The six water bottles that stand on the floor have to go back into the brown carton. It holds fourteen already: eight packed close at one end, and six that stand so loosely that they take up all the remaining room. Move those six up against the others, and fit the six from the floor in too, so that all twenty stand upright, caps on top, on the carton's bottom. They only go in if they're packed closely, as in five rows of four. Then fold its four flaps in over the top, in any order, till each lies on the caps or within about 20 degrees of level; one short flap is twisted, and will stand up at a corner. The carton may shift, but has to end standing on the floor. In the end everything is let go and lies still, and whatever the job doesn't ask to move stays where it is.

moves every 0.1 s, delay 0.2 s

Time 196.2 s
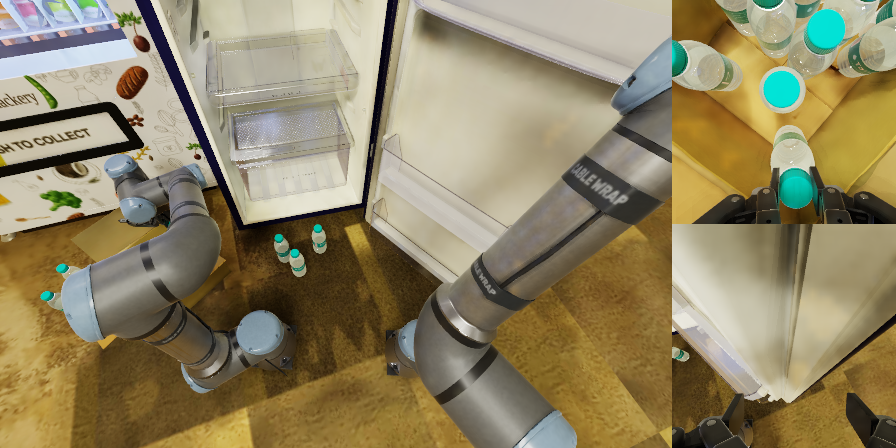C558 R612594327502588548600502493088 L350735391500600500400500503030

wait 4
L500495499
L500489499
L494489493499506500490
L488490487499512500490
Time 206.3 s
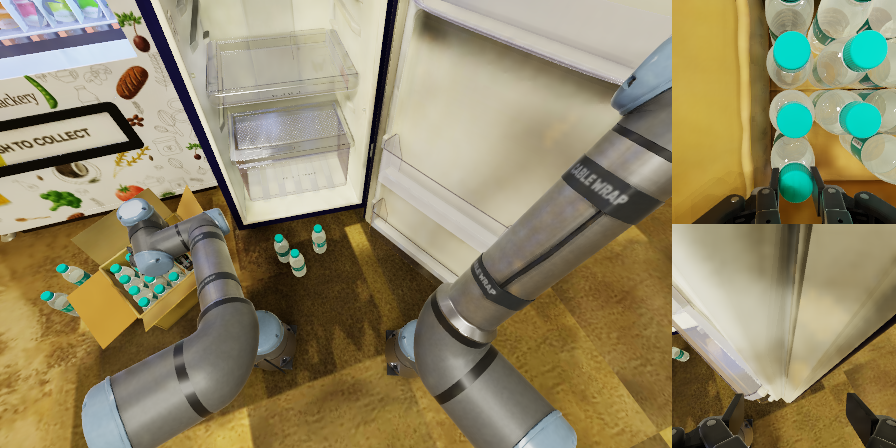C558 R612594327502588548600502493088 L373734353501600500424500566031

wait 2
L500500500500500500514
L500500500500500500505
L500500500500500500505
L500500500500500500505
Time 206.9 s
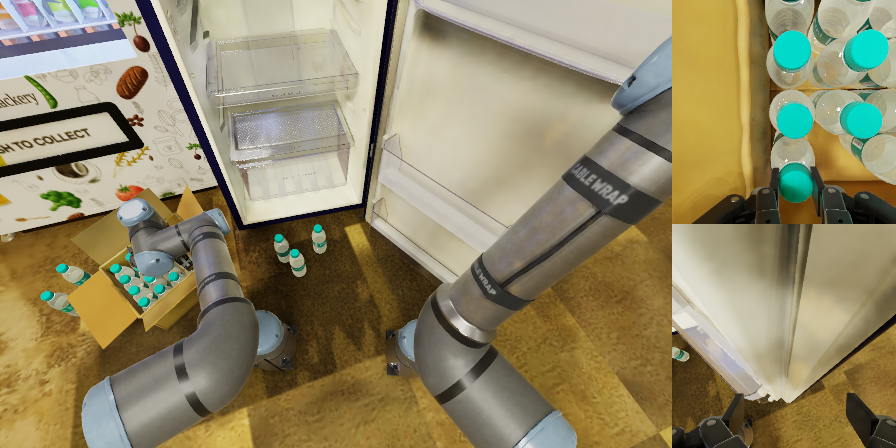C558 R612594327502588548600502493088 L373734353501600500424500566031

hold
hold
hold
hold
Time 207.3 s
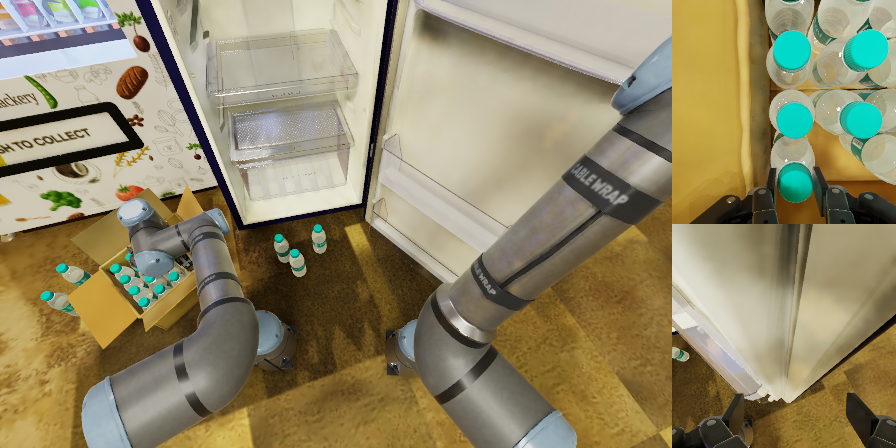C558 R612594327502588548600502493088 L373734353501600500424500566035

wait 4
L500485500
L500470500
L493446498500500500517
L486428497500500500517
L458435491500500500517
L433448485500500500517
L412469480
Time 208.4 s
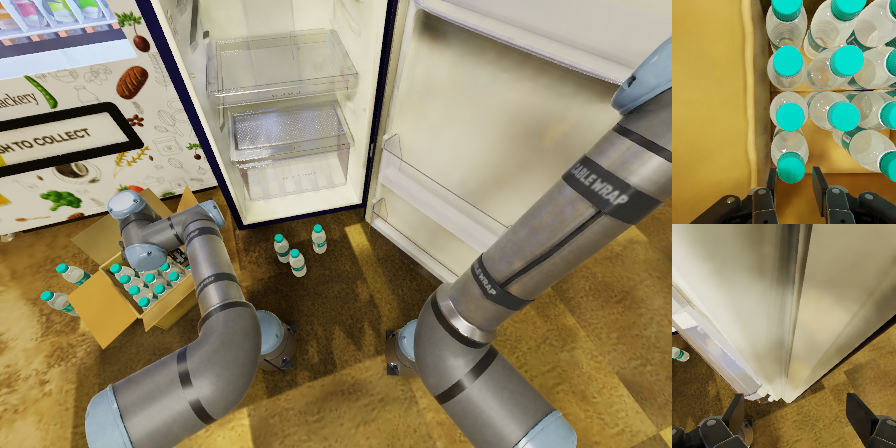C558 R612594327502588548600502493088 L371724353501600500425500566043

L398485477
L390498475
L386506475
L384512475
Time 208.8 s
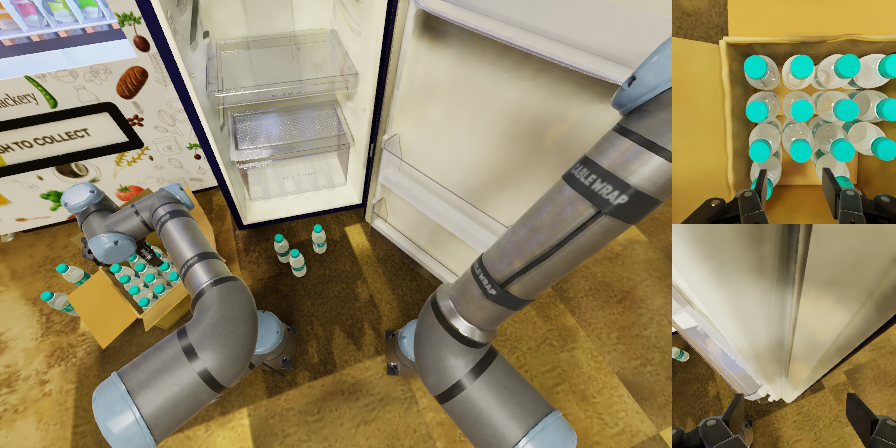C558 R612594327502588548600502493088 L353715349501600500425501566052

L383515475
L383518474
L384519474
L384520474
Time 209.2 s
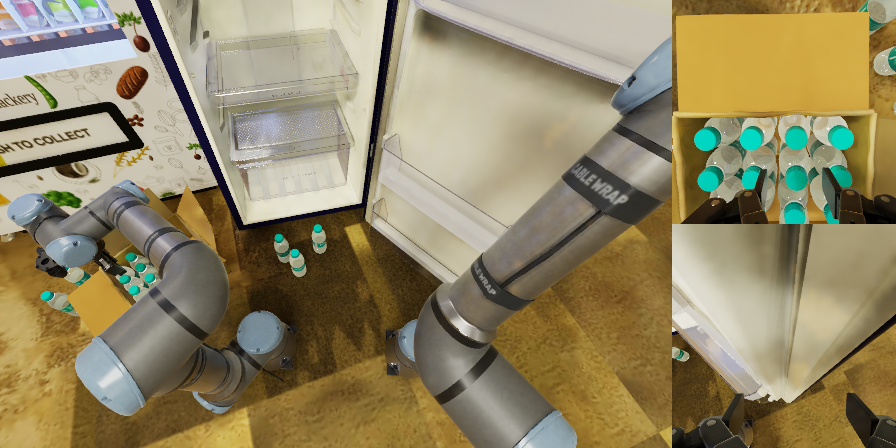C558 R612594327502588548600502493088 L326717343501600500425501566052

L384521474
L387521475
L390520475
L407517478
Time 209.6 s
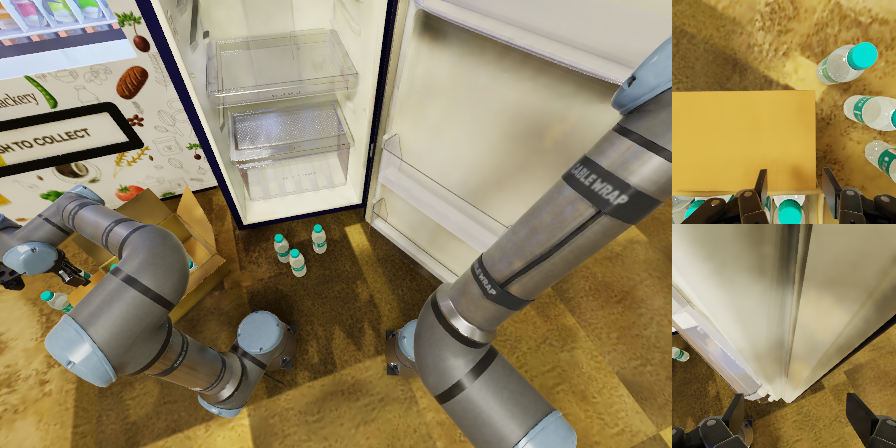C558 R612594327502588548600502493088 L298721336501600500425501566052

L422513481
L446509487
L467505491
L482503495
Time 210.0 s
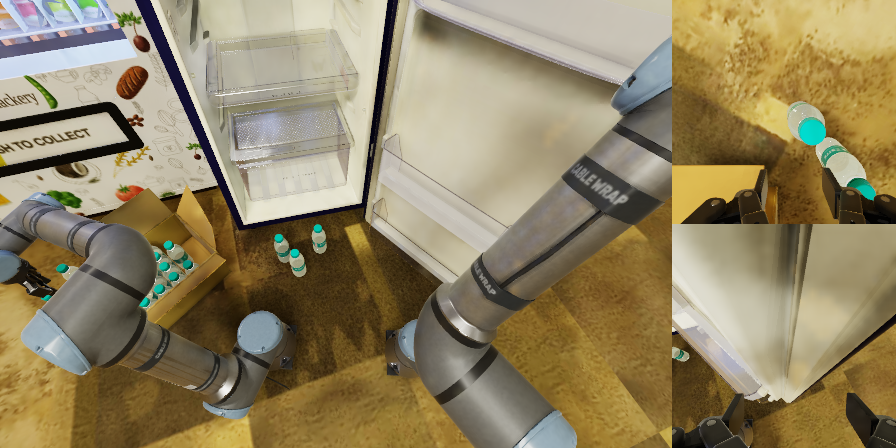C558 R612594327502588548600502493088 L275725331501600500425500566052

L491501497
L496501498
L498500499
hold
